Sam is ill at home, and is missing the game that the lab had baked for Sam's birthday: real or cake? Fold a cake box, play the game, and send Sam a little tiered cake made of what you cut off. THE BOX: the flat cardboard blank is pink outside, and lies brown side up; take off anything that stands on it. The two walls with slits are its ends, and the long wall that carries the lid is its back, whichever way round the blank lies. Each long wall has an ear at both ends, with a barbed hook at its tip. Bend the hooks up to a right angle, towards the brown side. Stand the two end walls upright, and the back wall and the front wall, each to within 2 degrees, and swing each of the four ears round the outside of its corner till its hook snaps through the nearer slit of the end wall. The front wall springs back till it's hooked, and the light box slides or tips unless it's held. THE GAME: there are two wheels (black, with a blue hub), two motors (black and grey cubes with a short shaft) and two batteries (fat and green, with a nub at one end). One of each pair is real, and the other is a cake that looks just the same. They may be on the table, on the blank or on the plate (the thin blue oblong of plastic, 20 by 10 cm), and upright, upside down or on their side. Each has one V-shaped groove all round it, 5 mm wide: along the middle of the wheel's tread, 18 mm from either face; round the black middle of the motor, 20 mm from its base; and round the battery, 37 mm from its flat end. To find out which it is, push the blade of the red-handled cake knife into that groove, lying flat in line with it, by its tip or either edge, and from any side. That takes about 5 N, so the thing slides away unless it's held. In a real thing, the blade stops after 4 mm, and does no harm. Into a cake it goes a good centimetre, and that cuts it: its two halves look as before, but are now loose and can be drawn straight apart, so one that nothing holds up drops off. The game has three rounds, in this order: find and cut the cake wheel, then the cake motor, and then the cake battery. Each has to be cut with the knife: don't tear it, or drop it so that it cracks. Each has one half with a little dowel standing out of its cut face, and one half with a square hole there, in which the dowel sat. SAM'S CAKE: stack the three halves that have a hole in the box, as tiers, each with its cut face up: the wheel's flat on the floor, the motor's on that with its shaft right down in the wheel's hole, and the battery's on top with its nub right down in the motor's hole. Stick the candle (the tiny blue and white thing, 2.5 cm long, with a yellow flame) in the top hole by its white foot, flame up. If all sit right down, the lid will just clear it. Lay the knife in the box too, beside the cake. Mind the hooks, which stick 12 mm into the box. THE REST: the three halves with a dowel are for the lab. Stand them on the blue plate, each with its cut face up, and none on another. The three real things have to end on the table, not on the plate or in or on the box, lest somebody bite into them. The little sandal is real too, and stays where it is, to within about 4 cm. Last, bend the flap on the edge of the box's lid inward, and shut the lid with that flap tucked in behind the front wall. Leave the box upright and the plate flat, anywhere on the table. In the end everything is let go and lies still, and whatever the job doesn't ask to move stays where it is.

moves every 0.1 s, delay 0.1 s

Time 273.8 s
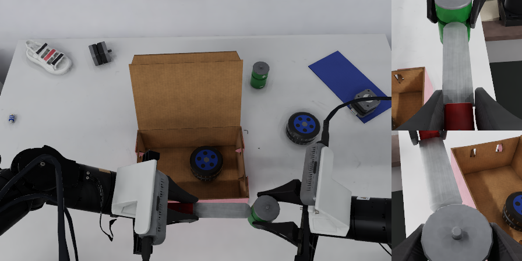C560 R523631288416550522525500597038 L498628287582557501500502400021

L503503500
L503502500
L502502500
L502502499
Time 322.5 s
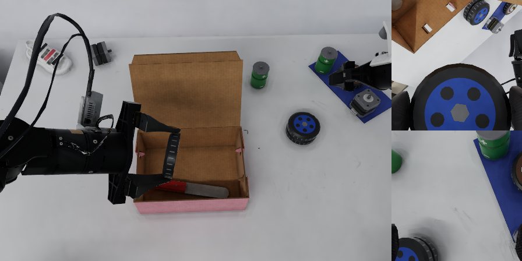C560 R576643360467581549594527520083 L490618306577558526517441579070

R476489474496500512500 L521479483487503485490
R475490474495500513500 L521478483487503485490
R472489471495501514500 L523477482486504485490
R467486466494500517500 L525475482484504483490
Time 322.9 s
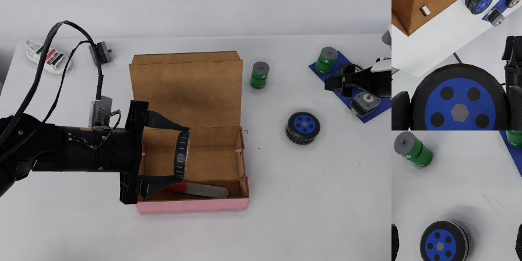C560 R571638353460577549592536518083 L494617306581554522511449585070

R473491474495500514500 L521476482486504485490
R472490474494499514500 L521475481486504485490
R469489471494499515500 L522473481485505484490
R465487466493499517500 L524472480483505483490
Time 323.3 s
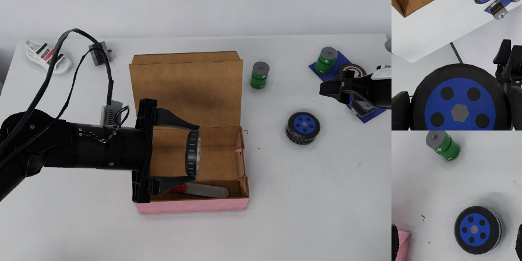C560 R565632345454573550588545515083 L499616306584551518505458591070

R471492474494499515500 L520473480487505484490
R471491474493499515500 L520472480486505484490
R468490471493499516500 L521471480485505484490
R465487466493499518500 L523470480483505483490
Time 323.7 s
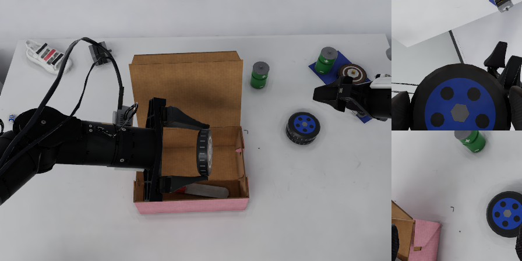C560 R559626337448568551583554513083 L503615306587547515501468595070

R471492474493498515500 L519470479486506484490
R471491474493498516505 L519468479486506483490
R469489471492498517505 L520467479484506483490
R465486467492498519500 L522465478483506482490
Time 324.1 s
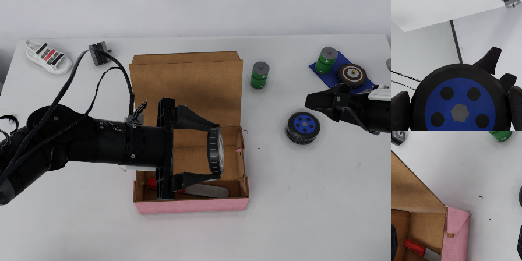C560 R552621329442562552577563511086 L507615306590543511497480598070

R471491475492497515500 L518466478486507483490
R471491475492497516500 L515466478488507484490
R469489472492498517500 L514466478489507484490
R466486468491498519500 L515465478488507484490
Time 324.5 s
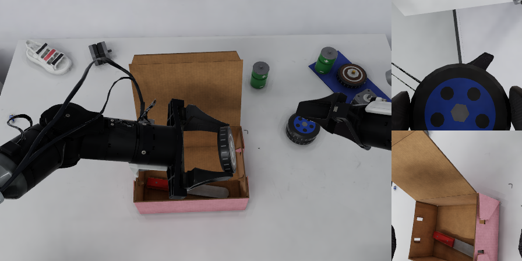C560 R545616321436556553570571510087 L511614306592539509495491599070

R472491476491497515500 L512465478490507485490
R473490477491498515500 L509465478493507486490
R471489474491498517500 L507466478495508487490
R468486471491499518500 L506466478496508487490
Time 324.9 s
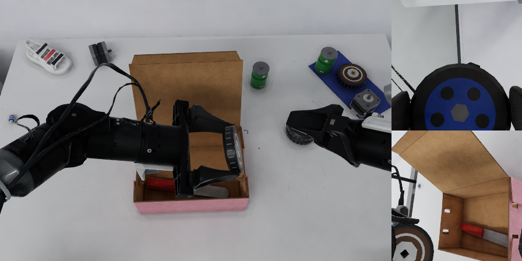C560 R538610312430549553561579508087 L513614306593537508493497600070

R475491480491498515500 L506466478496508487490
R479492484491499514500 L506467478496508487490
R480494487491499513500 L505470480496507488490
R480494487491500512500 L503476482497506491490
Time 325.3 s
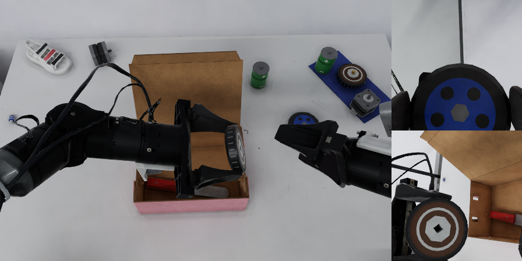C560 R532605303425541552551585508087 L514610304595532505495499600070

R482496489491499511500 L502484486498505494490
R485499494492499509500 L501492490499504497490
R487501496492499507500 L501497495499503499490
R488501498492499507500 L501499498
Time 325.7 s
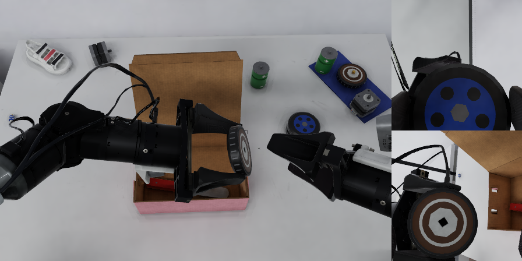C560 R528602298422535552545589507087 L515605301596526501499500600070

R489502499491499506500
R489503499491499506500 L500503500
R489503499492499505500 L500503500
R489504500492499505500 L500503500
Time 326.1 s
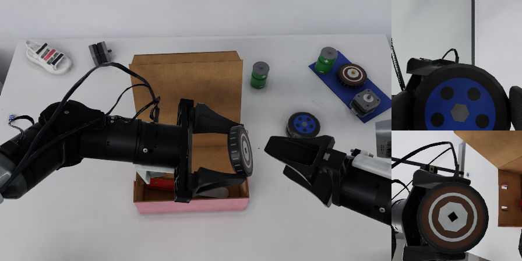C560 R526600296421532552541591506087 L515605300597526500500501600070

R491506502492499504500 L500503500
R493508504492499502500 L500503500
R494508506493499501500 L500502500
R494508506493499501500 L500502500
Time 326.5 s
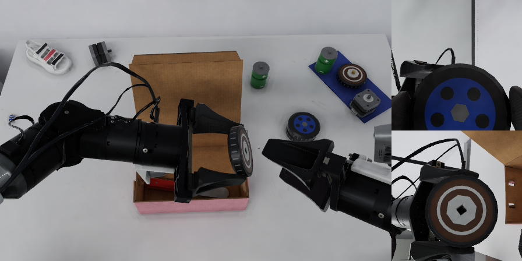C560 R525599295420530552538592505087 L515605300597526500500501600070

R494509506493499501500 L500502501
R494509506493499501500 L500502501
R495507505495499501500
R496506505496499501500
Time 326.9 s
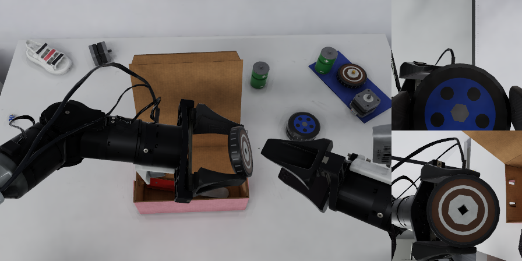C560 R524599295420530552537593504087 L515605300597526500500501600070

R497503503497499500500
R498501501
hold
hold
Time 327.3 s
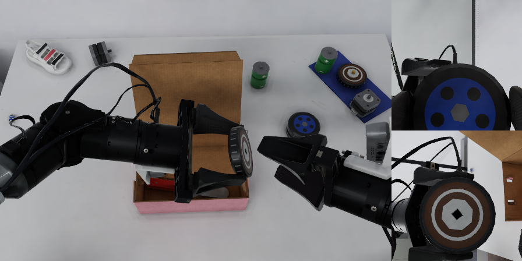C560 R523601296420532551537593500087 L515605300597526500500501600070

hold
hold
hold
hold
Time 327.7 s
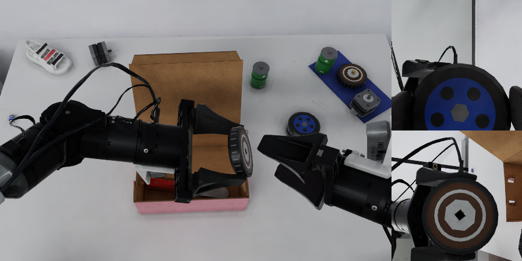C560 R523600296420531551537593501087 L515605300597526500500501600070

hold
hold
hold
hold
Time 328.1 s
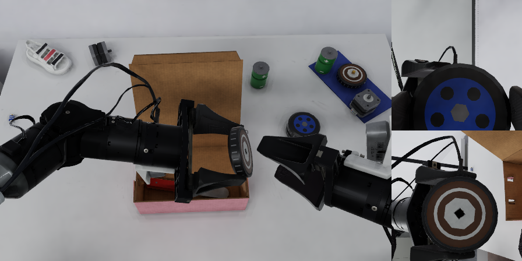C560 R523600296420532550537593501087 L515605300597526500500501600070

R494503504
R488506508
R487506511
R493503511502503500500
R495502509502503500500
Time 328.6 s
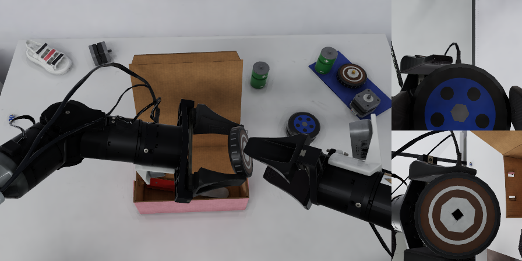C560 R519602297419533548538593500087 L515605300597526500500501600070

R495502508502503500500
R495502508502503500500
R495502508502502499500
R496502507
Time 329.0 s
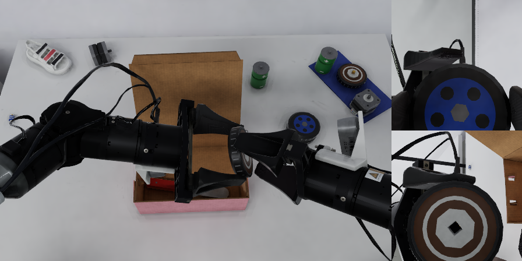C560 R516604299419534549538592499087 L515605300597526500500501600070

R496502507
R497499506503502500500
R499497505503502500500
R501496503503502500500
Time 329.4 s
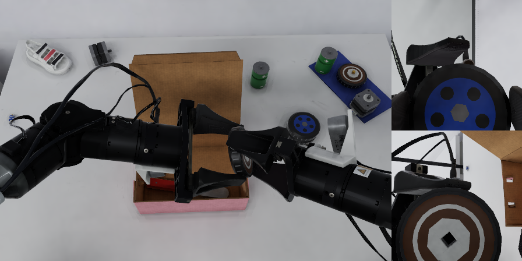C560 R515606300420535549539592498087 L515605300597526500500501600070

R502496502
R502496502
R502497502
R502497501
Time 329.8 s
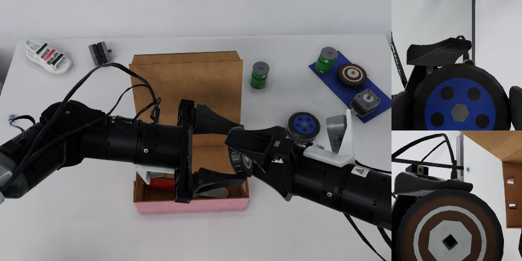C560 R514606301420534550539592499087 L515605300597526500500501600070

R502497500
R501498500
R501498499
R501498499
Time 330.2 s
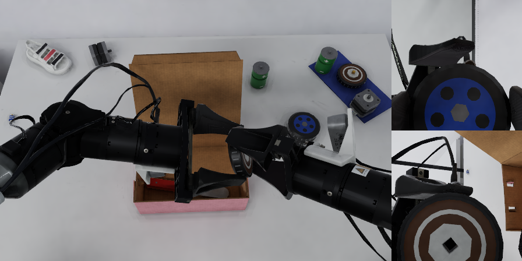C560 R515605301421534550539592499087 L515605300597526500500501600070

R500498499
hold
hold
hold
R500499500500500500460 L500500500
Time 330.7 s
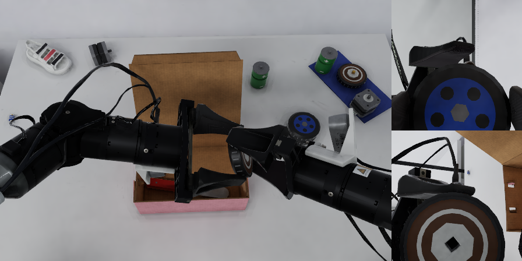C560 R515605301421534551539592500087 L515605300597526500500501600070

R500499500500499500460 L499499500
R500499500500499500460
R500501500500499500460
R500501500500500500460
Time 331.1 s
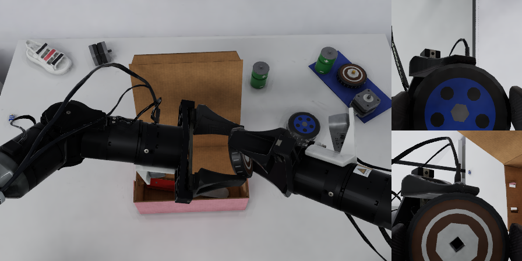C560 R515604301420533551539592500070 L515605300596526499500501600070

R500501500500499500460
L500499499500500499520
L500499499500500499520
L500499499500500499516
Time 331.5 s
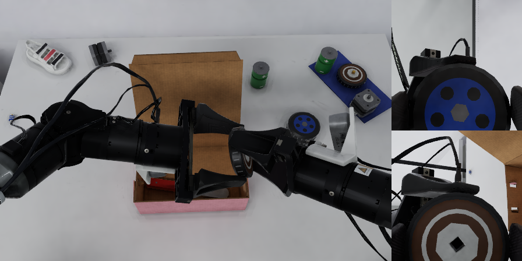C560 R515604301420533550539592501070 L515605300596526500500501600079

hold
hold
hold
hold
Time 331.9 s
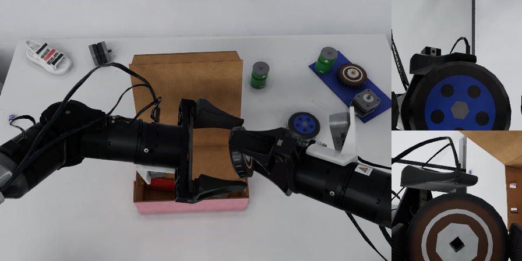C560 R515604301420533550539592502070 L515605300597526500500501600088

hold
hold
R510497493 L487498499
R521493486 L475494499
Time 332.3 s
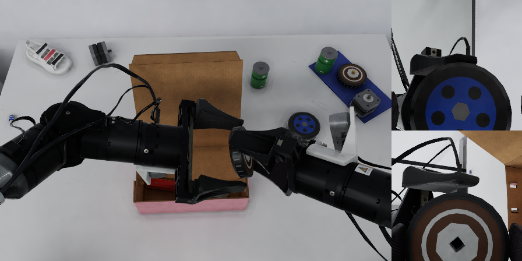C560 R515604301420533551538592501070 L515605300597525500500501600088

R519487493499501496490 L471499500508500505500
R511484502499501492490 L474507500515500509500
R498495517494500488490 L476514501519500512500
R491508527490500485490 L477516502521500514500
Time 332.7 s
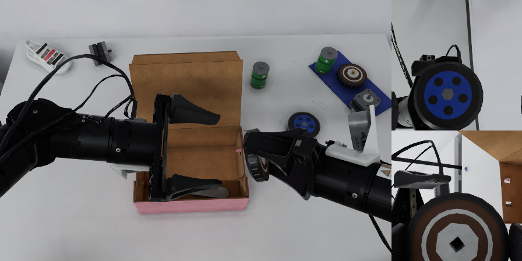C560 R519600299421537549542591499070 L506603300596528503499491600088

R486523529487500483490 L477517505521500514500
R485530528486500482490 L476517507522499515500
R486531526489501482490 L476518510522498515500
R487530525491502482490 L475518512522498516500
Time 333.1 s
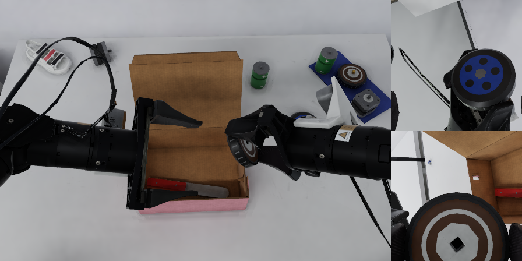C560 R515609307430561538560579485070 L499606299592539508505468595088

R488531524493503481490 L475519513522498517500
R488531523495504480490 L474519514522498517500
R493518517499503487490 L481515514516497512500
R494517517502503487490 L481515515515497513500
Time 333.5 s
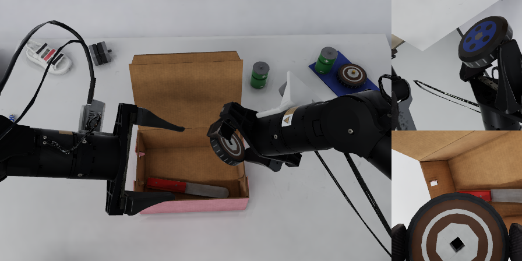C560 R511623313447580528576560474070 L491609298586549516513449585088

R493520518503503484490 L478515516517498514500
R494512516504503488490 L482513516514497512500
R495516516505503486490 L480514516516498514500
R494519518506503484490 L477515517517498516500
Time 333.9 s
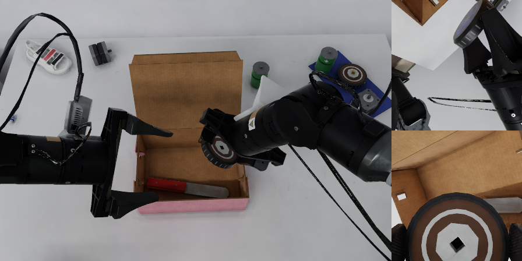C560 R508632316462589525584545469070 L487611298581555521522439577088

R496511516507502488490 L481513517514498513500
R496514516509502486490 L479514518515498514500
R496517518511502483490 L475515519518498516500
R495523520513503480490 L471516519521499519500
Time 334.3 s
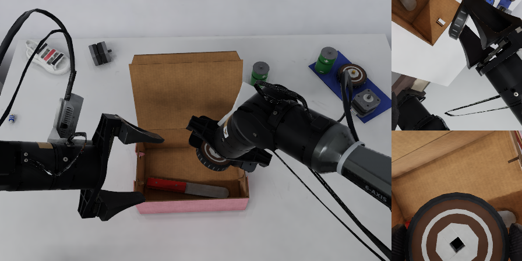C560 R506642318478594525589529466070 L482614298575561526532433567088

R495525519514503479490 L469516520521500521500
R496523519517502479490 L468515521521501521500
R496521520519501479490 L468515522521501522500
R498513519518499483490 L467515522521502523500
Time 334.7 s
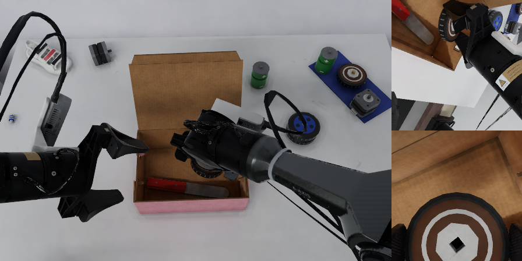C560 R504657321503595532593509464070 L474618298565568534548429552088

R500505518517498486490 L467514522521502523500
R502497515514498491490 L466513523521503524500
R503492514512497495490 L465512523520503524500
R503490513510497497490 L465511524520504525500
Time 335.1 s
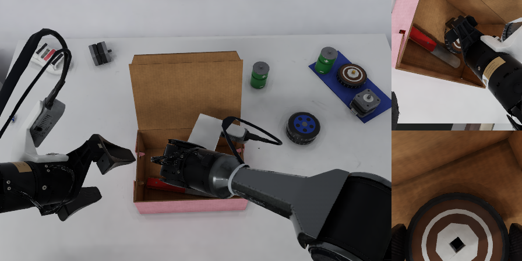C560 R503667323516591539593500463070 L466622298554574540565433536088

R502491512509496498490 L465510524520504525500
R502489511509496499490 L464510524519505525500
R502486510509495499490 L464509525519505526500
R502486510508495498490 L463508525518506527500
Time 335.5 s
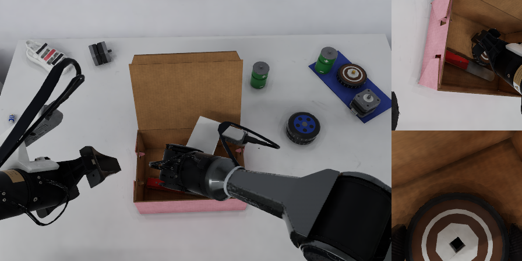C560 R503669323517590541593500462070 L458626299541579546581445521088

R503487509507495498490 L463507525518507527500
R503489509507495498490 L463506524517508528500
R502491509507495498490 L464505525517509528500
R503493509507495498490 L465504525516508527500
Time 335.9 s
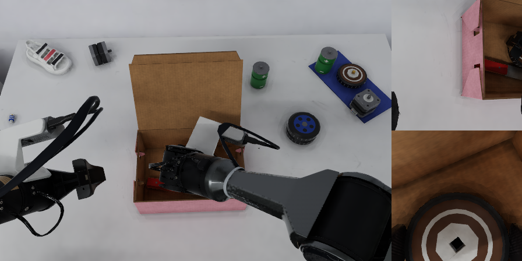C560 R503669324517589541593500462070 L449630299528582550593464507088

R504493509507495498490 L468502525515508524500
R504494509506495498490 L472500524514507522500
R504494508506495498490 L479497524512505516500
R504494508506495498490 L480496523511504515500
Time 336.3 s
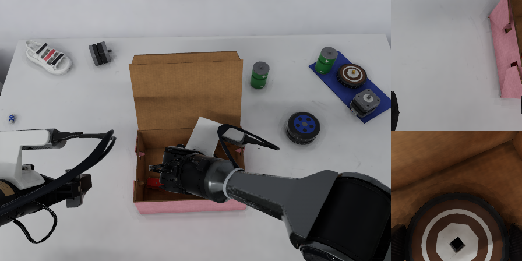C560 R502669324517589542593501462070 L442633300517583552598482497088

R504494508506495498490 L482495523511504514500
R504494508505495498490 L481496523511504515500
R504494508505495498490 L480496524511504515500
R504494508505496498490 L480495524511504515500
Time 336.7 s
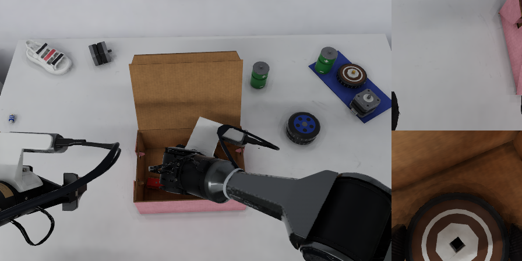C560 R502669324517589543593501463070 L440635300513584553599489492088

R504494508505496498490 L481495523511504515500
R504494508505496498490 L484494523511503513500
R504494508505496498490 L487493523510503510500
R504494508505496498490 L490491523510502508500
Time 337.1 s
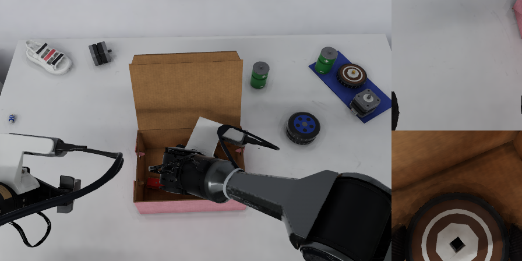C560 R502669324517589543593501463070 L437636300509584553599496490088

R504494508505496498490 L491491522510502508500
R504494508505496498490 L492491522510502507500
R504494508505496498490 L492491523510501507500
R504494508505496498490 L493492521509501506500
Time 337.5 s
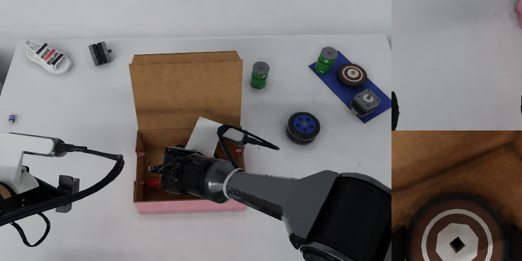C560 R502669324517589543593501463070 L436635301507583555599499489088

R504494508505496498490 L495492517508501504500
R504494508505496498490 L498493512506501502500
R504494508505496498490 L499495508504501501500
R504494508505496498490 L499497505
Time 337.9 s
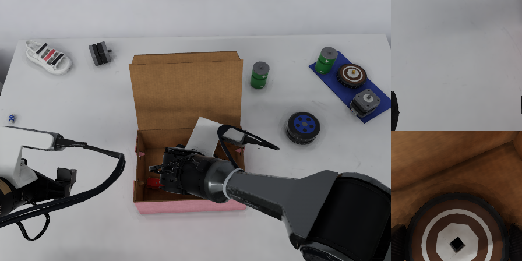C560 R502669324517589543593501463070 L435634305505580560599503488088

R504494508505496498490 L500497503
R504494508505496498490 L500498501
R504494508505496498490
R504494508505496498490
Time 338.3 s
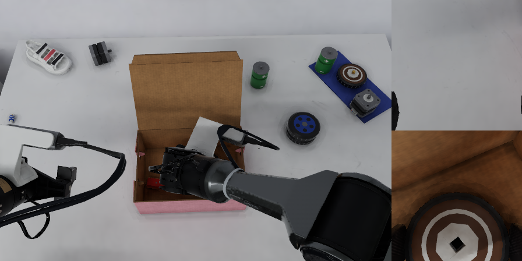C560 R502669324517589543593501463070 L435633306505579561599504487088

R504492508505496498490
R504491508505496498490
R504490507505496498490
R504489507505496498490
R504489507505496498515
R504489507505495498515
R504489508505495498512
R505485508506496498500
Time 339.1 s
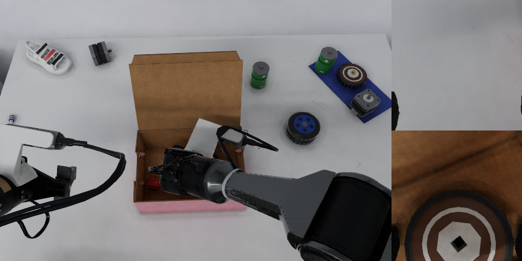C560 R502670323516589542593501463083 L435633306505579561599504487088

R504484509506496498500
R502486508505497499500
R501489506504498500500
R501494503
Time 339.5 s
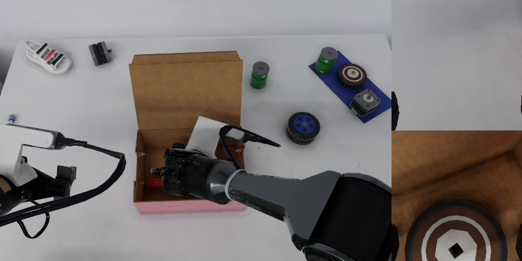C560 R503668325516587546594501466083 L435633306505579561599504487088

R501497501
hold
R499490497
R498480494
